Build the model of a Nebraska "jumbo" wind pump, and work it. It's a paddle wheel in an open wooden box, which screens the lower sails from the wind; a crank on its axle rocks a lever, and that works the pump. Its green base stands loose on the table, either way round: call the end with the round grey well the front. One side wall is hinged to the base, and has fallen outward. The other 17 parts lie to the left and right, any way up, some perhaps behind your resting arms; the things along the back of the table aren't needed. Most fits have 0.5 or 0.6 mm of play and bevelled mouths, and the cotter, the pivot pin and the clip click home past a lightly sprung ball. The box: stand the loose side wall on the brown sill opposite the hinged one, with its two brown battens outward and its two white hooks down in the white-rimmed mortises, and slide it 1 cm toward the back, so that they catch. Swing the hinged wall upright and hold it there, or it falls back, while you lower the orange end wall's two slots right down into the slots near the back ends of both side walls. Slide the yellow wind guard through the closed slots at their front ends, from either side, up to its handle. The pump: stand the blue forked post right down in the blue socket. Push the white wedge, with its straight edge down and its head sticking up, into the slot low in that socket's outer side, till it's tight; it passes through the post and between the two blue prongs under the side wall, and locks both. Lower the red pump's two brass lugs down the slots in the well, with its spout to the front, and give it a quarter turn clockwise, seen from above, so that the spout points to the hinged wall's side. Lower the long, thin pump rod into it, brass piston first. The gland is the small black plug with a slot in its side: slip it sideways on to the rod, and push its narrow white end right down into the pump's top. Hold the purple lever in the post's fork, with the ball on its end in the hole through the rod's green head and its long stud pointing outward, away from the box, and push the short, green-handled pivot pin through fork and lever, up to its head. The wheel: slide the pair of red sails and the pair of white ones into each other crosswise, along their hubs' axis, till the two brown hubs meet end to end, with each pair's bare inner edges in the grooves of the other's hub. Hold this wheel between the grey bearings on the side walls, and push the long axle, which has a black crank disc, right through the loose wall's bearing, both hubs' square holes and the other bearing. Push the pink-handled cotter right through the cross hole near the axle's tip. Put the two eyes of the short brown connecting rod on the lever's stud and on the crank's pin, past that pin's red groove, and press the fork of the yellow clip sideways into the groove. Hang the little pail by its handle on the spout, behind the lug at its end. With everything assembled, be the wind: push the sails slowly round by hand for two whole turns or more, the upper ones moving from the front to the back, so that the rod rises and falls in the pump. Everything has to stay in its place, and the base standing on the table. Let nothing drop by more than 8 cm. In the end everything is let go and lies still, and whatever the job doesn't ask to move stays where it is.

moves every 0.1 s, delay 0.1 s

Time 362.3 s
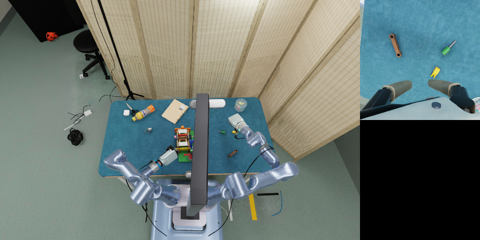C560 R590795402510599490467512593024e625733308 L479804365497562579593472525030e410743331

R503523514496513496500 L470487508491490494500
R501520512496510496500 L473488508493491496500
R499518511497510496500 L473488508493492496500
R500520513498513495500 L469487508491490494500
R499518510499510496500 L472487509494491496500e491475490
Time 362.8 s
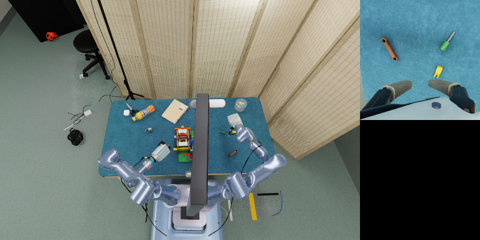C560 R591806409513597482490519598024e617744321 L464798368493575566583467545030e406731328

R497519509501510495500e479524518 L473488508493491496500
R498523510502513494500 L470487508491490495500
R495521508501510496500 L473488508493492497500
R494523508502509495500 L474487508493492497500
R495529510505511494500 L471486508491491495500
